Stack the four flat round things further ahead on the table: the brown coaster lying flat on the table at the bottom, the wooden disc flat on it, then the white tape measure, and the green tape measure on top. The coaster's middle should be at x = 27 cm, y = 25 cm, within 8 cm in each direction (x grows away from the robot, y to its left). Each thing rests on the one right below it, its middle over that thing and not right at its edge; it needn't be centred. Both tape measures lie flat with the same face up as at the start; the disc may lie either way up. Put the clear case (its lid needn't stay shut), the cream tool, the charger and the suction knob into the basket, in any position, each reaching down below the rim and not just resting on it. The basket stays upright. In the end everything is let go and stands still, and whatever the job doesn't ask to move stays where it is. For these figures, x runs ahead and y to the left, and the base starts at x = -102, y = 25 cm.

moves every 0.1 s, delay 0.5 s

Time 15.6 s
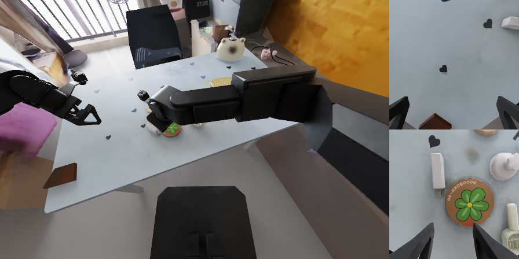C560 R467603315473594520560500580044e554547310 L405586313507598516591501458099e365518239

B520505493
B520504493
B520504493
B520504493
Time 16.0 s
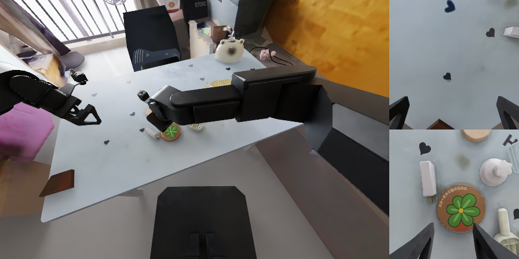C560 R468604318473594520559500581044e555548312 L406587315506598516591501458099e367518241

B520505493
B519505493
B519505493
B519505494
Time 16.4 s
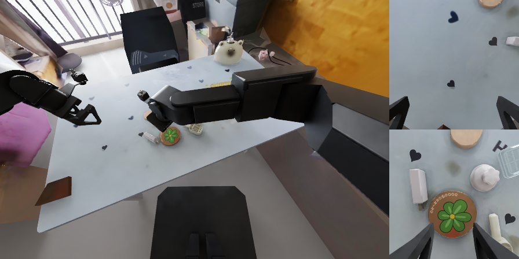C560 R466605317473594520559500581044e554549311 L405588314506598516591501458099e365520239

B520504493
B520504493
B520504493
B520505493
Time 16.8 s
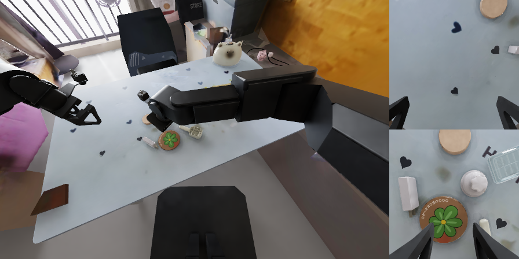C560 R469605316473594520559500581044e556548311 L407588313506598516591501458099e368519239

B520505493
B515504495
B510502497
B506500499
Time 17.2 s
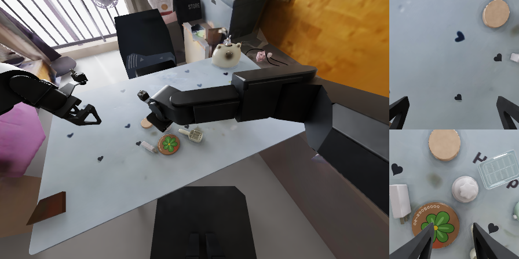C560 R469605320473594520560500580044e556549313 L407588318507598516590501457099e366520244

hold
hold
hold
hold
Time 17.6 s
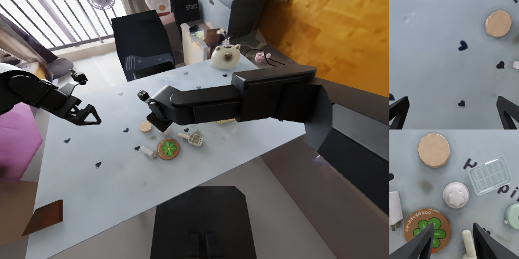C560 R467604316473594520559500581044e554547311 L406587313506598516591501458099e366518239

R496509504
R491517507
R491524508
R494526506
R496523506
R498517505
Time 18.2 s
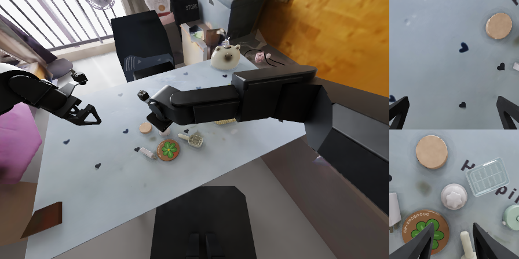C560 R464603317472594520559500581044e552547311 L403586314506598516591501458099e364517239

R499514502
R500513501
R500514499
R500513500
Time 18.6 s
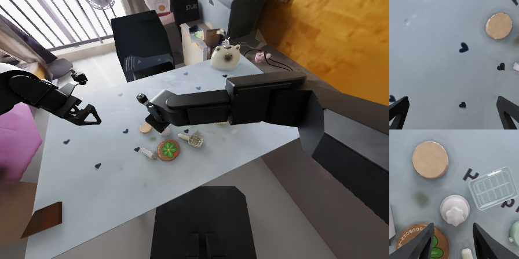C560 R460610320472594520558500581044e548550310 L403586314506598516591501458099e364517239

R500512500
R500512500e499511495
R500510500e500511496
R500508498
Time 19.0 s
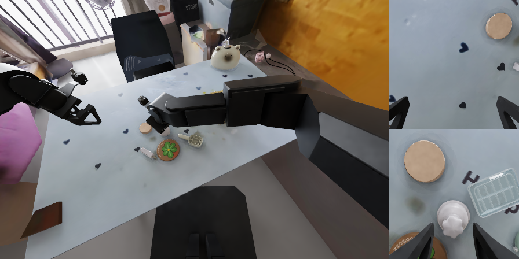C560 R459613321472594520559500581044e547552309 L403586314506598516591501458099e364517239

hold
R499499502
hold
hold
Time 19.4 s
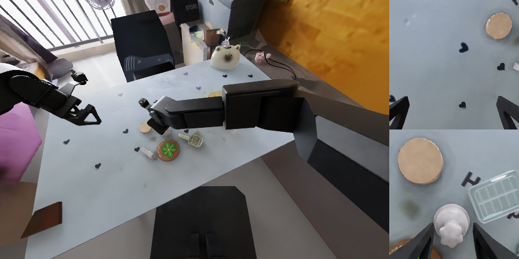C560 R459617321472594521558499581044e546554309 L403586314506598516591501458099e364517239

hold
hold
hold
hold
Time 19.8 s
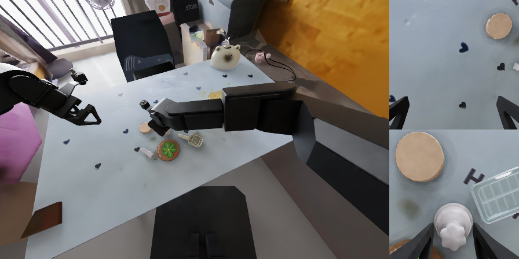C560 R459618321473594520559500581044e546555308 L403586314506598516591501458099e364517239

R500501499500499500460 L506503499500502499500
R500501499500499500460 L512505498500504499500
R500501500500500500472 L517508496499505500500
R500501500500500500482 L523510494499506500500
R502488500500500500482 L526511492499508499500
R504475501500500500482 L526512491499508499500
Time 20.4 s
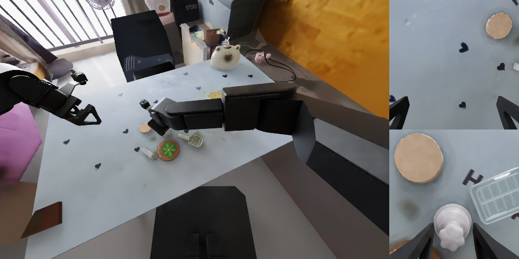C560 R459618321473594520559500581037e546555308 L403586314507598516591501458099e364518239

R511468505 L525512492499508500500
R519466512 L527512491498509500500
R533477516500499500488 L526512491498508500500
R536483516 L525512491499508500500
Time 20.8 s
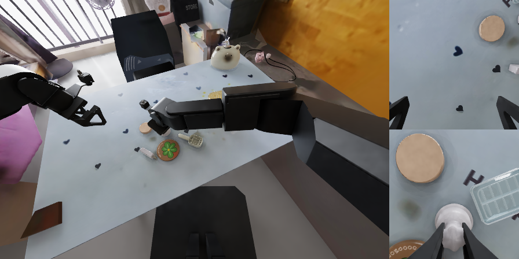C560 R459618321473594520559500581019e547555308 L408587314508598517589501454099e364519241

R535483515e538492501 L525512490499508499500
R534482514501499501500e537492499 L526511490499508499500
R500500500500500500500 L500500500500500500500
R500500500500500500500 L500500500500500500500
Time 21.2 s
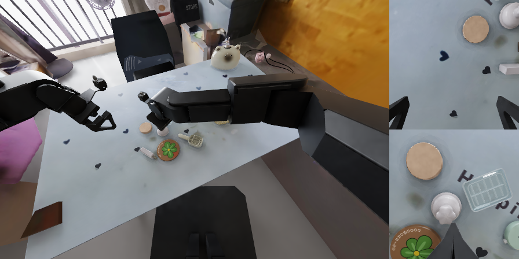C560 R463608322472594519557500582000e551550310 L416590312509598516584501446099e365522245

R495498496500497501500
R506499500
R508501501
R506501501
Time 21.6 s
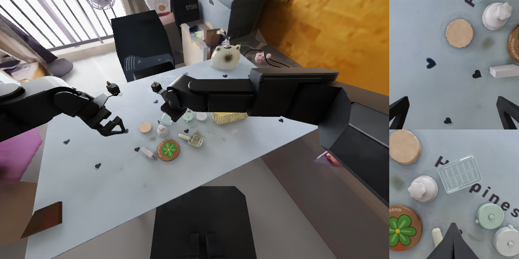C560 R475603328473594519558500582000e563548311 L424593311511598515580501440099e366525248

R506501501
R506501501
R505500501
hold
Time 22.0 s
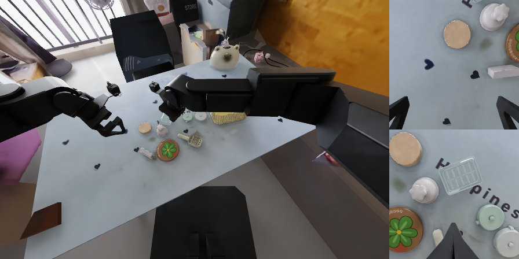C560 R472603327472594518556501583000e562548311 L424593310511598515580500440099e366525248

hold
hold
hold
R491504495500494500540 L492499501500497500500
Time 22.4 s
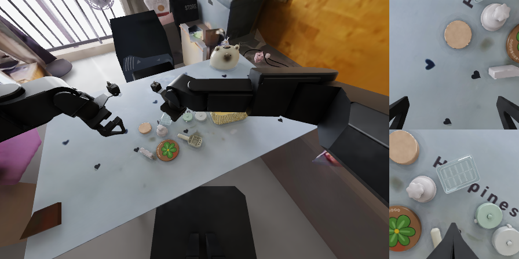C560 R474603327472594519557500582000e563547311 L424593310511598515580501440099e366525248

R482508490500488500540 L483497503500495500500
R475514488500484499535 L473495504500492500500
R470515487501483499515 L467495506499490500500
R479510492501490499500 L477495506500493500500
R484511498501494499500 L481495506501493500500
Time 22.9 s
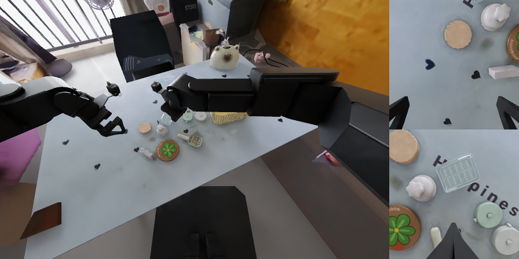C560 R473603327471594518555501584005e562547311 L423593310510598515580501440099e366525248

R485514500501495499500 L483494505501494500500
R484516498500495498500 L480493505500493500500
R486512497500496499500 L484494505500494499500
R491513499 L487494505501496500500
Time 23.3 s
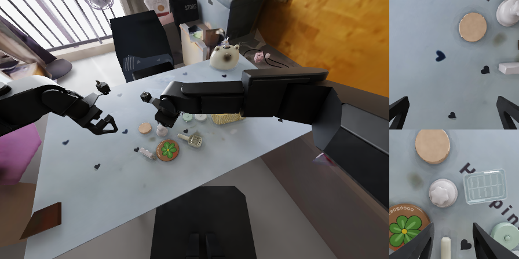C560 R465607321468594511536501593044e557548311 L415592311509599515584501446099e365522244

R494514498 L489495504501496500500
R495514497 L490495504501497499500
R494511497e493511496 L490495504501497499500
R493511498e493511496 L489494504501496500500
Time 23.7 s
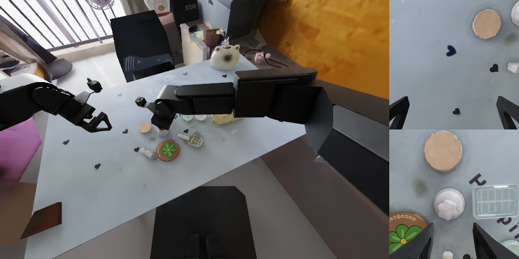C560 R461611321468594509529500596044e553548311 L410592312507599515588501452099e364520242

R492511497 L491494504501496499500
R492506500 L492494504501497499500
R493503499 L493495504
R494502498 L495496503
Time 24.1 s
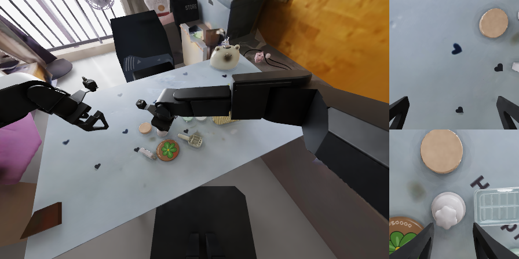C560 R460615321468594510528500596044e551549311 L407591312507599515589501454099e364519241

R494502498 L497496503
R494502498 L497496503
R494501498 L497496503
R495501498 L497496503
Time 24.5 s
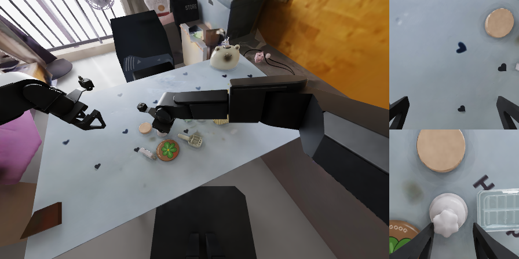C560 R460618321469595509528500596044e550552310 L404591313506599515590501457099e364519241

R497500499 L498496502
R499501500 L499498501
hold
hold
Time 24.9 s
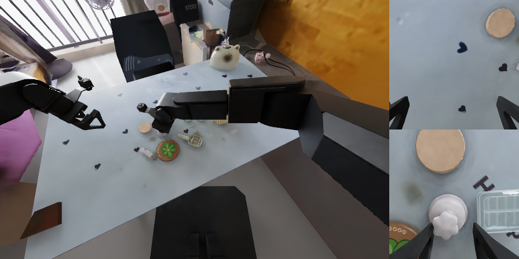C560 R459618321469594509528500596044e550552310 L404591313506599515590501457099e364519240

hold
hold
hold
hold
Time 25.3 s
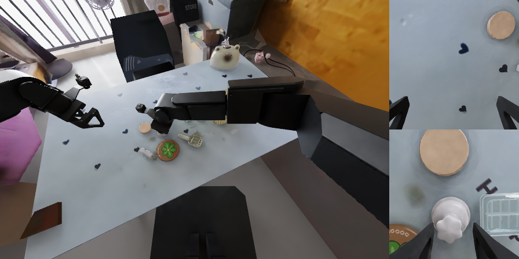C560 R458618321468594509528500596044e549552309 L403590313506598516591501458099e364518240

R497499500
R494499500
R493499499500499501500
R496499500
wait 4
R500498500500500500460
R500497500500500500460
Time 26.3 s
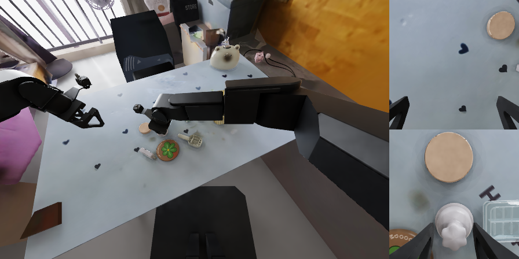C560 R456618320468594509527500596044e547552309 L403590313507598516591501458099e364518240

R500497500500500500472
R500498500500500500483
R500498500500500500483
R500498500500500500483
R499498500
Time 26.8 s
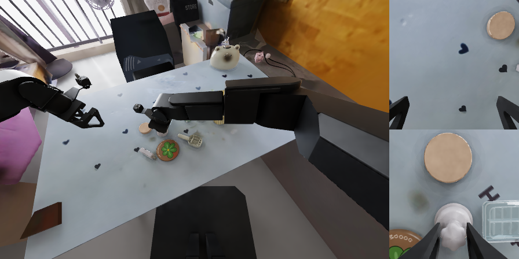C560 R456618320467594509527500596024e547552309 L403590313507598516591501458099e364518240

hold
R503486501 L507503498500501500500
R505474502 L514505497500503500500
R513468507501501502490 L522508495499506500500
R526473513501503501490 L527510493499508499500
R537483515500504499490 L531512492499508499500
R536485515501504500490 L530514490499508500500
R535485514500504500490e536496499 L533516488498509500500
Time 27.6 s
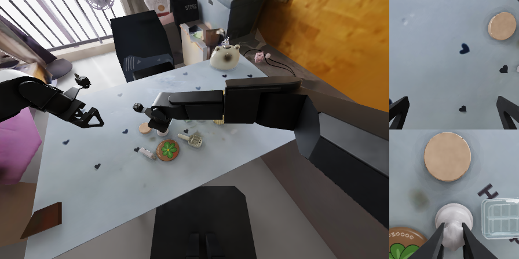C560 R456615320468594509527500596019e548551310 L403590314506598517591501459099e364519240

R536485513500503500490e536496497 L532516488498509500500
R535485515500504501490 L532515488498509499500
R536486514500504500490 L531515487497508499500
R535484515501504500490 L530515487498508500500
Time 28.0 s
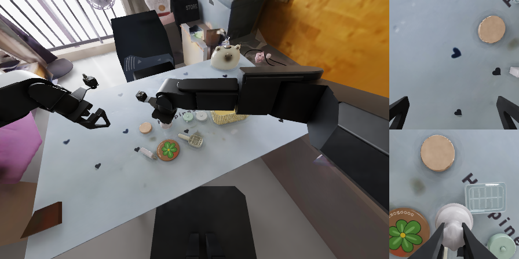C560 R464606324468594510530500595019e557547311 L410590313507598518589502454099e364520243

R536484514501503500490 L531515487498509500500
R536485514500503500490 L532515486497509500500
R536485515501504500490 L531514488498508500500
R536485515501505500490 L531514487498508499500
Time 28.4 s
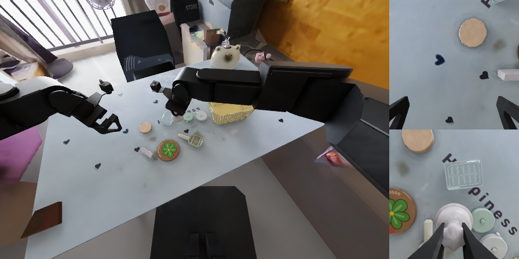C560 R477600329468594511535501594019e569545311 L420593312509598517585501447099e366524247

R536485514500504500490 L530514486498509499500
R537488515501504500490 L530514486498509500500
R538490516501505500490 L531513486498508500500
R539495515500505500490 L532513486498508499500
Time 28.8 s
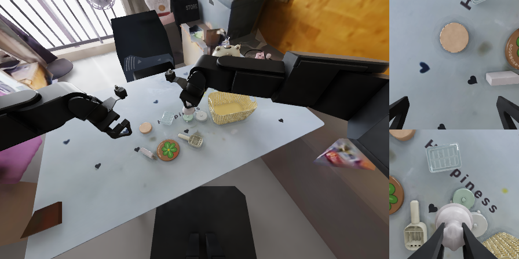C560 R489595334469594513539500592019e580540309 L429597310509598516581502441099e367529252

R539497516500505499490 L530513486499508499500
R540500517500505499490 L529513486499508500500
R541502519501506500490 L530513485498509500500
R536514517500506500490 L532513486498509499500
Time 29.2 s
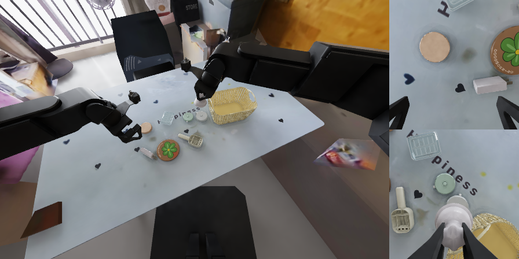C560 R502590340469594515544500590019e591537306 L438600308510598515576502435099e370534257

R529525513500505499490 L530512486498508499500
R519536506499503499490 L529512485498508499500e515511520
R515542501498502499490 L528512486499508500500e516509521
R514532499498503497490 L519506491500507500500
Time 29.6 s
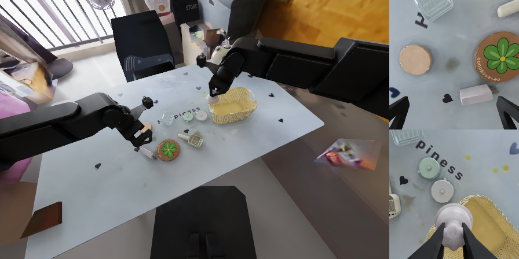C560 R515589344470594516546500589019e599535302 L447603306511598514571502430099e374539263

R511527499498502497490 L519504492500506499500
R506525500 L516505492499505500500
R508527500 L518506491499505500500
R505525496 L515505493500504499500
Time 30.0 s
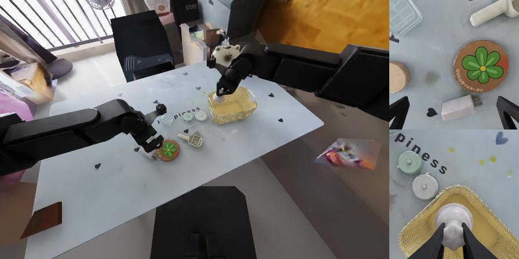C560 R521596349468593519549500587019e602537300 L456607303512599512566501425099e379544269

R502520497 L512505493500504500500e508498512
R501517498 L511505493500504500500e508497513
R502517497 L512502493500505500500
R502516497 L511503492499504499500
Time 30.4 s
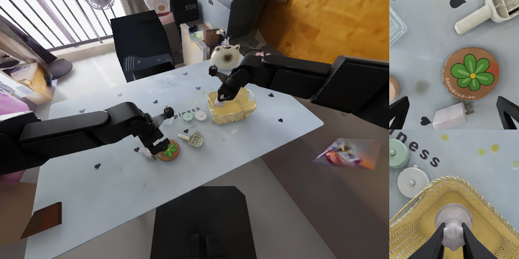C560 R524605349470593519551499586019e602540299 L461608302513599511562501422099e382546273

R502515497 L511504491499504499500
R502515497e498510498 L510504492499503500500
R502516497e498511497 L511504492499504500500e508499511
R501512497 L509504492499504500500e507497510
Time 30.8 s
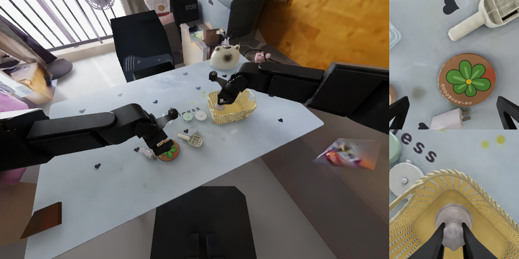C560 R524610349470594519552499586018e601542299 L464609302513598512560502420099e384545277

R501504501 L506502494
R501501501 L506502493
R501502501 L506502493
R501502501 L506502493
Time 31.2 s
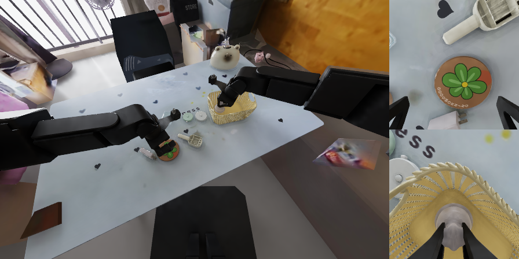C560 R525614349471594518551499586018e601544299 L466610301513598511559501419099e385546278

R501502501 L506502493
L505501495
L503501497
L502501498
hold
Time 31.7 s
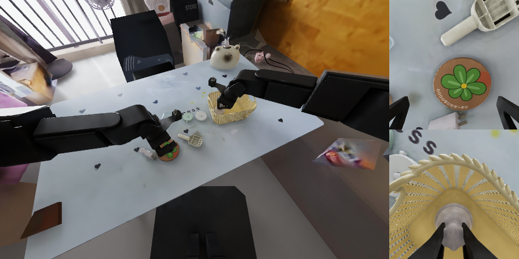C560 R524615348471594517551500586019e600546298 L466610301513599511558502419099e386545280

hold
hold
hold
hold
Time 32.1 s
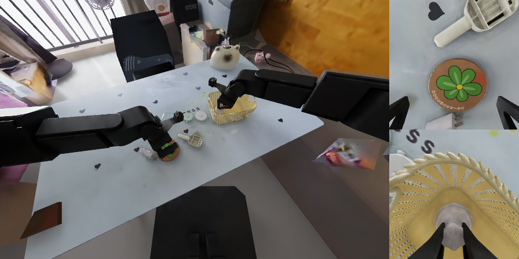C560 R525616348471594517551500586019e600546298 L468611300513599510557501418099e387545280

L505505502
L510510504
L514515507
L512521509
L507524508
L502524507
L496523505
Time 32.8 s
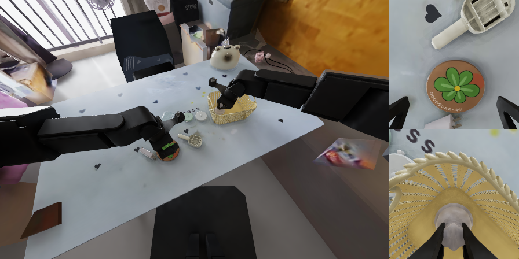C560 R525616348471594517551500586019e600546298 L470611300514598510556500417099e388546281

L495521504
L495518502
L494515502
L491510499
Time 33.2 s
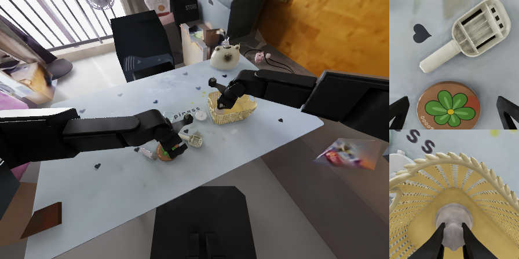C560 R525616348471594517551500586019e600546298 L476617302516598510555499417099e394551285

L487507498
L484504496
L481503495
L486503495
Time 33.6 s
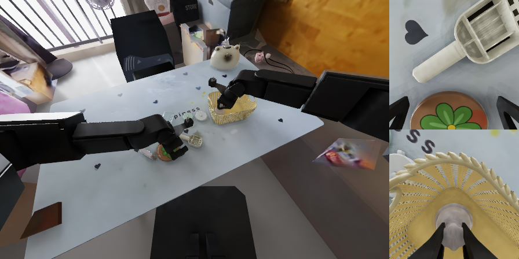C560 R525616348471594517551500586019e600546298 L476623302515598510556499417099e395553285

L490502495
L490501495
L488501495
L489501496
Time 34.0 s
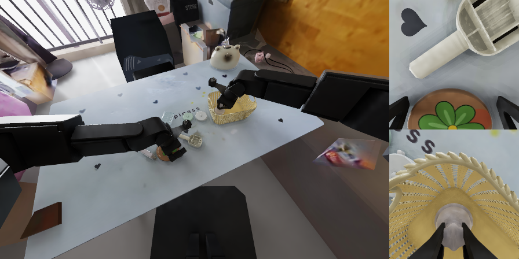C560 R525616348471594517551500586019e600546298 L473624301515598510556500417099e394553283

L490501496
L490500496
L491501497
L493502499
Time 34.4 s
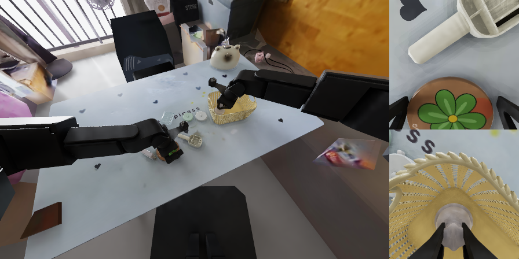C560 R525616348471594517551500586019e600546298 L471624299515598510556500417099e391552281

L495502500
L495502500
L495502500
L495502500
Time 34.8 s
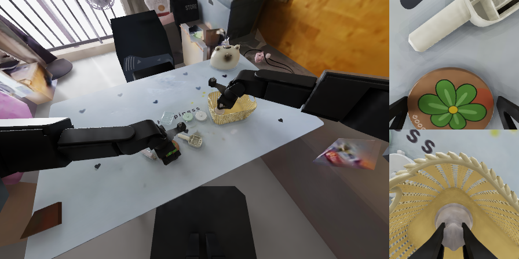C560 R525616348471594517551500586019e600546298 L469623298515598510556500417099e390551280

L495502500
L497501500
hold
hold
hold
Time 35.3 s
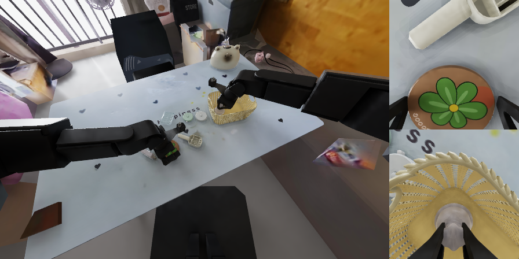C560 R525616348471594517551500586019e600546298 L468623298514598510556500417099e389551280

R500500500500500500519 L499500500500500499474
R501500500500500500519 L499500500500500499474
R500500500500500500516 L499500500500499500480
L501500501500499500480
L502500500500500500480
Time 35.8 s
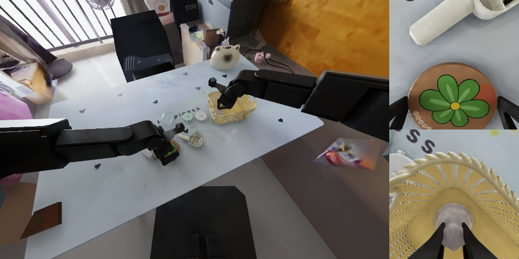C560 R525616348471594517551500586019e600546298 L467624298514599510557500418099e389551279

hold
hold
R500488500
R500477500
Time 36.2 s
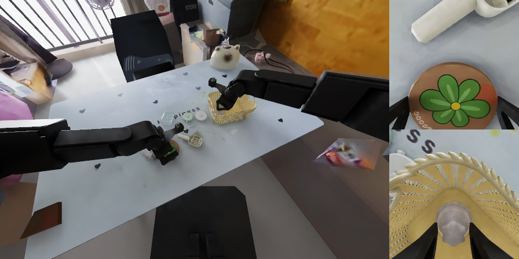C560 R525616348471594517551500586036e600546298 L467624298514598510557501418094e388551279

R497466499 L501486500
R497460500 L501472501
R498464496 L500463510
R496468493 L495462520503500498490
R490474488501498501500 L488474528
R487477486501497501500 L486483533
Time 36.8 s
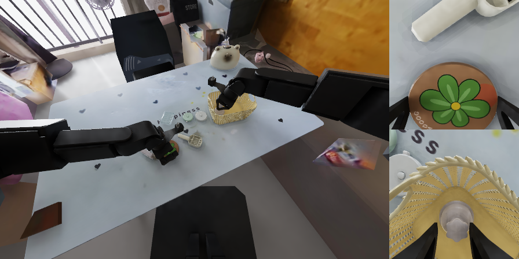C560 R524612347472595516551501586036e600545299 L466624297513599510557500418094e388550279

R484485482500497501500 L482491539502497500490
R480490480501497501500e496505501 L478494543502496501490
R478494478501496501500e493507502 L478495543502496501490
R474497475500495502500 L479495543502496501490
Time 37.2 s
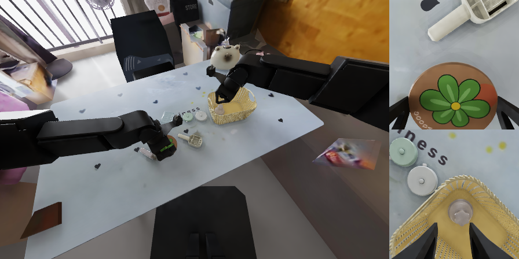C560 R521600346472595517551500586036e602541299 L466613299514599508555499417094e386545279

R476502474500496501500 L478496542502496501490
R477505475500496500500 L479497543502496500490
R477508473499495500500 L480498542501496500490
R478510474499495500500 L480499543502496500490
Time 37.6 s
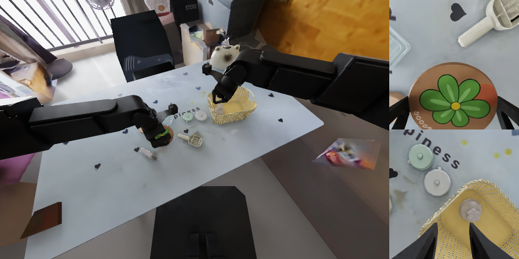C560 R517596340472594517550499586036e601540300 L462610310515599508553499415094e384540279

R480513474499496500500 L483501542502497499490
R481514475499496499500 L484501541501497500490
R480515474499496499500e484506506 L483502542501496500490
R480514475499496500500e483505506 L484503542502497499490e510504510
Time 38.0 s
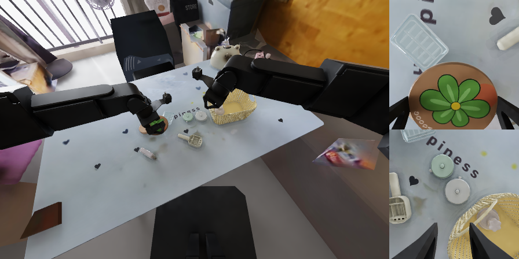C560 R508595333470594517548499588036e597543301 L455610322514599508554499416094e384536281

R481513475500495500500 L482505540502496500490e511506510
R482512478500496500500 L482506539502496500490
R488511481499497499500 L487507524
R490509484 L488506522501497501490
